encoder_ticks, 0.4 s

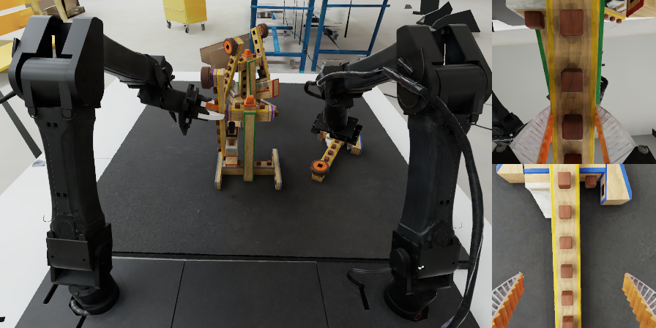R joints 14 116 82 -38 19 38, 449 -258 93, 34 -26 -90, -54 -84 4, 82. L joints -4 115 84 -37 73 -107, 406 88 211, 2 -96 -28, 100 0 7, 31. Camera -218 11 557, 77 0 -64, 1 -100 1
2209,3372,2984,1611,2261,2484,82,2007,3359,3004,1625,2873,826,31

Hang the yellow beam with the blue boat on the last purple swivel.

2217,3390,2967,1634,2243,2492,81,2007,3359,3004,1625,2873,826,20
